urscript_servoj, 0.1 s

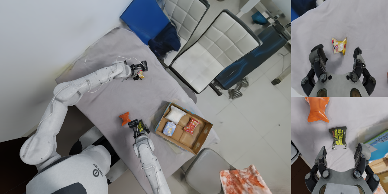R joints 5 -63 -19 -101 -9 0 55, 371 -6 109, 8 30 -95, 97 -23 1, 91. L joints 18 -52 -17 -51 22 -15 -46, 623 332 99, 46 -17 -87, -44 -89 -6, 87. Camera 498 86 1146, 5 7 -100, 78 -62 -1
servoj([0.0836, -1.0969, -0.3401, -1.7606, -0.1558, 0.0060, 0.9556]) # right
rq_move(61) # right
servoj([0.3221, -0.9031, -0.3001, -0.8954, 0.3901, -0.2579, -0.8012]) # left
rq_move(71) # left

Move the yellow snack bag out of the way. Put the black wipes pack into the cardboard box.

servoj([0.0753, -1.1011, -0.3476, -1.7617, -0.1679, 0.0005, 0.9465]) # right
rq_move(59) # right
servoj([0.3175, -0.9177, -0.3052, -0.8634, 0.3878, -0.2522, -0.7950]) # left
rq_move(73) # left
